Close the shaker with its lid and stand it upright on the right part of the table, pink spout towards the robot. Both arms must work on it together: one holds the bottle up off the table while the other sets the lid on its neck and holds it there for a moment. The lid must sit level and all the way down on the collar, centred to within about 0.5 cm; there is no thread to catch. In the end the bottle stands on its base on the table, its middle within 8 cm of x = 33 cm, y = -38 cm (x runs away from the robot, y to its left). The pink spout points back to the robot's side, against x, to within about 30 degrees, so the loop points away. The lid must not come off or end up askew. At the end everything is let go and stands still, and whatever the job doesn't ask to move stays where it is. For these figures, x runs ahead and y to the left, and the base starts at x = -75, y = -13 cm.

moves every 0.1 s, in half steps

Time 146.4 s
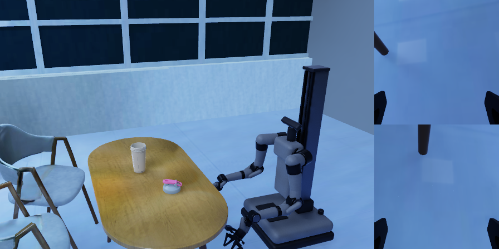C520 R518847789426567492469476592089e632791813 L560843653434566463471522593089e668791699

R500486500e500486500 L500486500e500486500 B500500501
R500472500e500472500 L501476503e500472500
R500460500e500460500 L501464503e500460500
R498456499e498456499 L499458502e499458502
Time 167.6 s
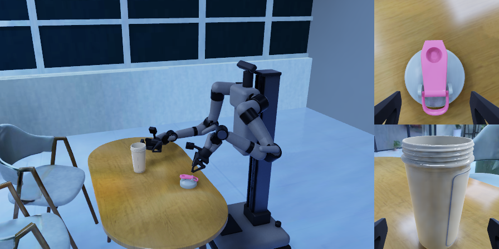C520 R439701693463501407407500537089e539688774 L507704640443582504506500600062e609680642

R481516454 L477528499500494500500
R479508443 L470530496500494500495
R478496446 L470526496499498502495e485486487
R480490453 L475520494e489482484
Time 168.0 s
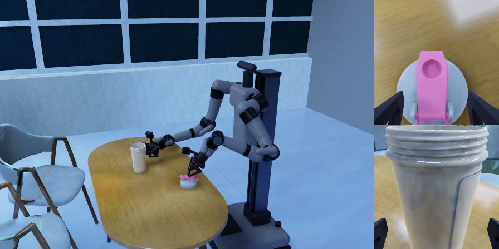C520 R435704683463501407407500537089e534685765 L502710641442582503504499600057e606680642

R489492469 L487512494
R491496476 L487510496
R492498479 L486510491
R492498480 L488510492
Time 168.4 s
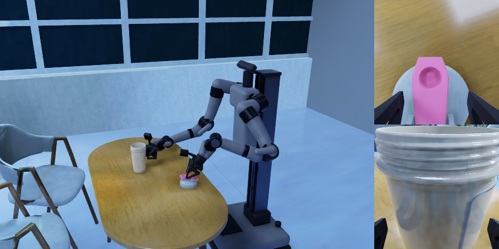C520 R434704678463501407407500537089e531683761 L500714641443582503504499600057e605679641

R491492482 L490508492
R490494486 L489506494
R492496491 L491504495
R492496491 L491504495
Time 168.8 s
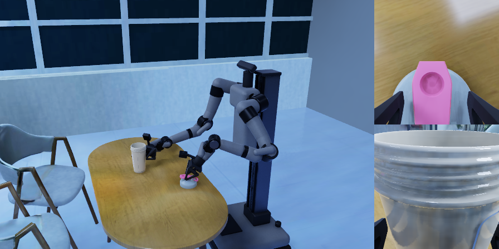C520 R433704675463501407407500537089e529681758 L499715641443582503504499600057e605679641

R492498491 L491506495
R492498493 L493504496
R495496496497500501460 L495500496500498500460
R498496499498500499460 L495496496500498500460
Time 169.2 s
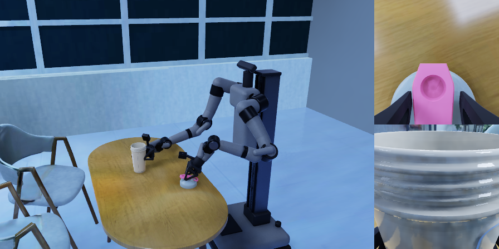C520 R432704674463500407407500537076e528679756 L498716641443582502503499600038e604679641

R499498502500500500460 L497498497498500499460
R499498502500500500460 L497498497498500499468
R500498500500500500460 L497498495500500500468
L499498496500500500468
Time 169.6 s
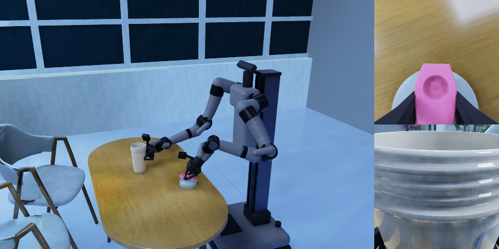C520 R432704674463500407407500537076e528679756 L498717641443582502503500600033e604679640

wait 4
R500492500 L499490497
R500488500 L500482500
R499470502 L494458506502504501490
R501462503498498499490 L490438511502506501490
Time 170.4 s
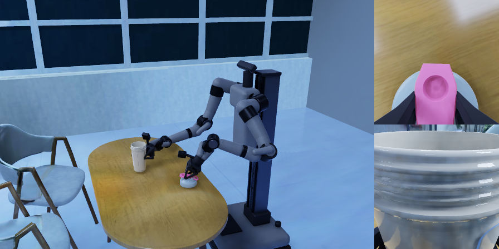C520 R432701674463500407407499537076e528680757 L498713640444583502504500600033e602678639

R504450506498494499490 L475410519503514505490
R508446509498490499490 L467400525504522508490
R511456512498488499490 L464406526502524507490
R513470511498488499490 L469420524501524504490
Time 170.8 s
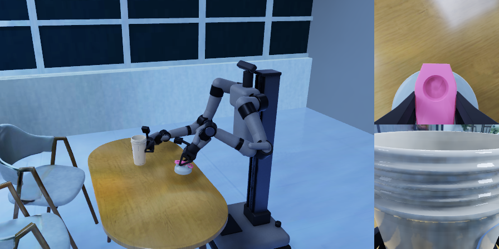C520 R433692676468500405405500532076e529681761 L491695644440580511517499599033e595671634

R514478509500488500490 L472430527503524503490e476418452
R510482503500492500490 L484458516502514501490e489432463
R510488503498492499490 L480452508499514504490
R513488506498488499490 L474444517503518505490
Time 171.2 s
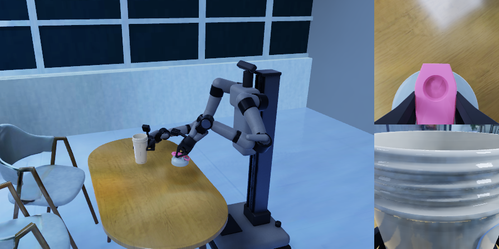C520 R435691677474501403403500526076e529681764 L487686648442579520529497596033e592658627

R514486509498486499490 L470432526503524503490
R506484506497492501490 L477448512501514504490e485436480
R504484506497492501490 L477448512500514506490e487436483
R508486509497490501490 L477446518501518503490
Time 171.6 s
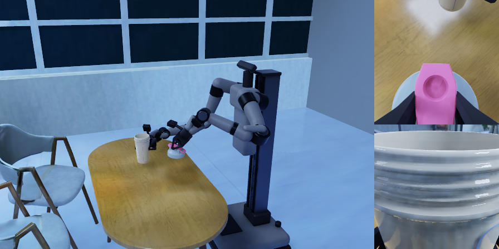C520 R437691678481501402402500519076e528680766 L483677652444578529541496591033e588647624

R506488515498490499490 L471432524503522503490
R503492511498494499490 L475442513502514507490
R505492510498492499490 L474448515502516507490
R508490513498488499490 L470448526503522505490
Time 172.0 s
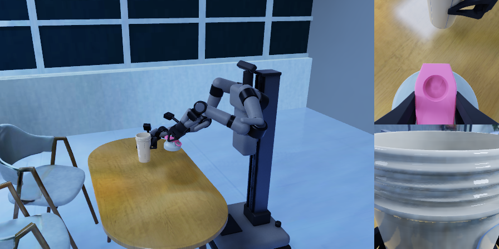C520 R440690680488501401401501512076e527679767 L478667654447576536552496585033e583638623

R506490515498488499490 L469446525503522505490
R506492519497488501490 L460438533503528509490
R513492519497484501490 L455450536504532508490
R514492521498484499490 L455472542506534506490
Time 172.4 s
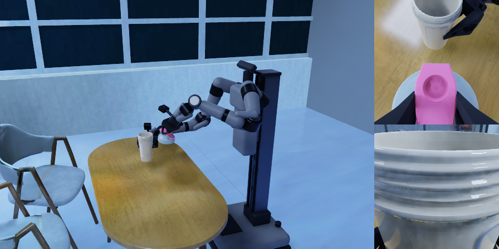C520 R442690683498501400400501502076e526678769 L470658659452573548567496574033e576631625

R512490523498484499490 L452480543506534508490
R510490522497484501490 L452488543506536508490
R510490520497484501490 L456492545506536506490
R504490514498490499490 L473490531503522505490
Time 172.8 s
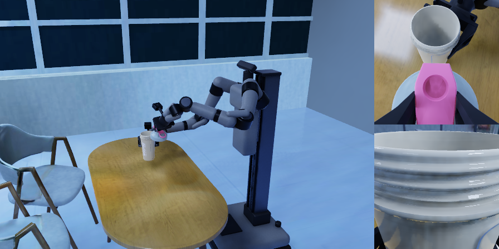C520 R445690686509501400400501491076e524676770 L461658666460570560582497557033e568630629

R501490509498494499490 L476490528503518505490
R501490509497494501490 L475492530503522505490
R503490509 L474496527505520504490
R499490508 L486496525504516501490
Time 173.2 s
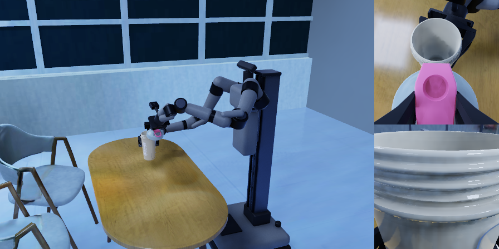C520 R446691688513501401401501487076e524675770 L456657669466568565588499547033e562631633

R500492506498498499490 L487494519501512503490
R499490502 L488492517501512503490
R499492502 L487494519503512503490
R499490504 L488494517503512503490
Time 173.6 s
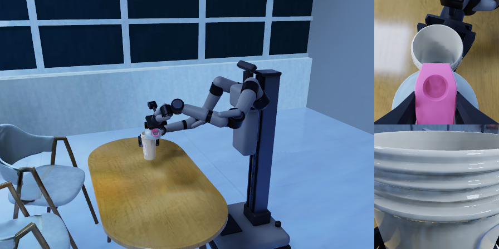C520 R446690688514501401401501486076e524675770 L454657671470567568591500541033e558631635

R499490504 L491494516501510503490
R499494502 L491494514501508503490
R499496502 L491492514501510503490
L494496511502506501490
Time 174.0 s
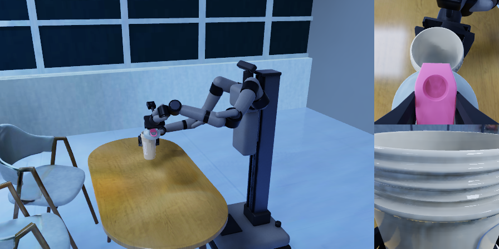C520 R446690688514500401401501486076e524675770 L452658673473566570593500536033e556631637

R500496500 L499496510
L500492506
L500494506
L500494506
L500494506
L501494504
L501496503
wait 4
L498502508
L494504517
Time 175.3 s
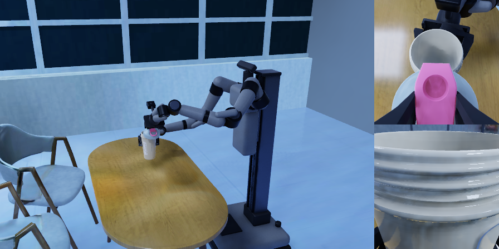C520 R446690688514500401401501486076e524675771 L452657674473566570594500535033e555631638

L486512544
L478518562
L476520572
L478514567
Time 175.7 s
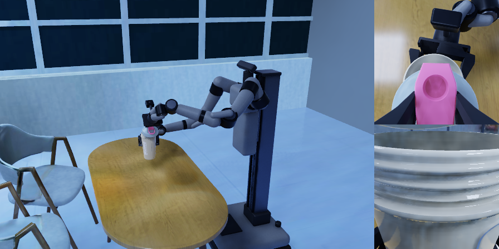C520 R446690688514500401401501486076e524675770 L448659686474565571594501534033e551633642

L484508537
L488508523
L490512518
L490516518
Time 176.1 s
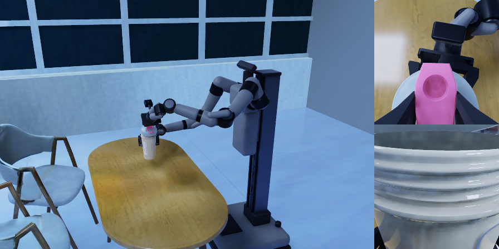C520 R446690688514500401401501486076e524675771 L446660692473565571594501534033e548634645

L493514521
L494510513
L496508511497500497490
L496510511489500494490
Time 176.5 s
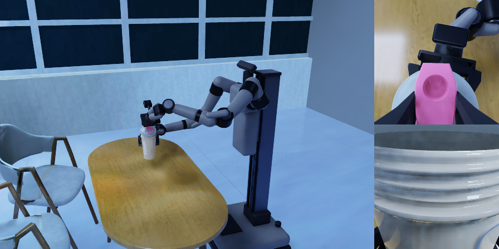C520 R446690689513501401401501487076e523675771 L445662694474567570594500535033e546633647

L498508514482500492490
L496504513476500490490
L495504515472502489490
L496504513479502493490
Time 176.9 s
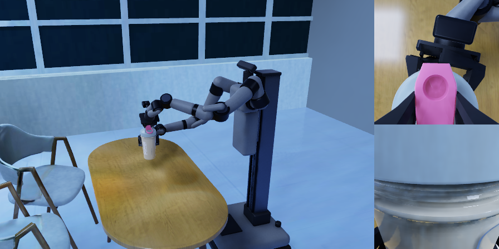C520 R446690689513501401401501487076e523675771 L444665696478579558594500535033e543628652

L497504510487500496490
L499510504494500498490
L502512501
L502512501
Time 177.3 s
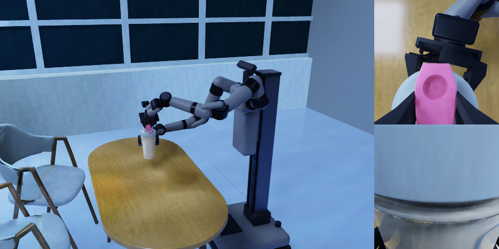C520 R446690689513500401401501487076e523675771 L444666696479581554594500535033e542626654

L501512496
L503512499
L501512496
L503510497
L503508499
L503508499
L502508501
L502508501
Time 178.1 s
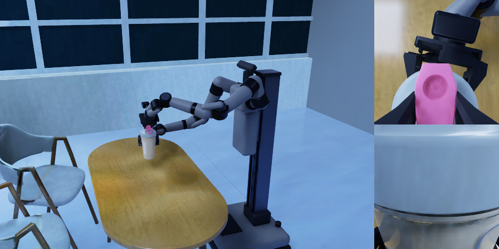C520 R446690689513500401401501487076e523675771 L444667696480581554594500535033e542626654

L502506501
hold
hold
L500502500501500498530
L500502500501500498530
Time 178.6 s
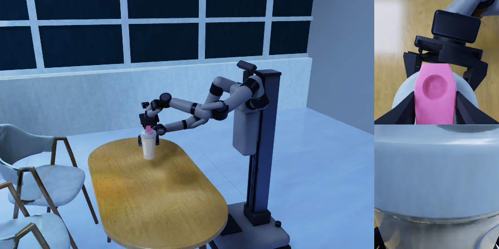C520 R446690689513500401401501487076e524675771 L444667696480582554594500535045e542627654

L502488494500500500527
L503474490500500500507
L507450479
L510430463
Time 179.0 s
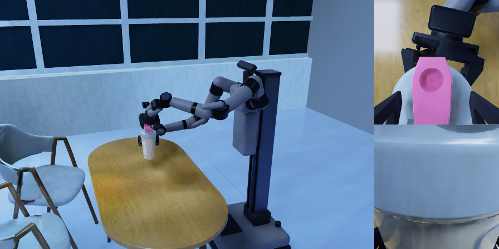C520 R446690689513500401401501487076e524675771 L446665694481582554594499534061e543625652

L505442472
R494498506500504500490 L508450469
R488498511500510500490 L519454462
R478498522500522500490 L527464444
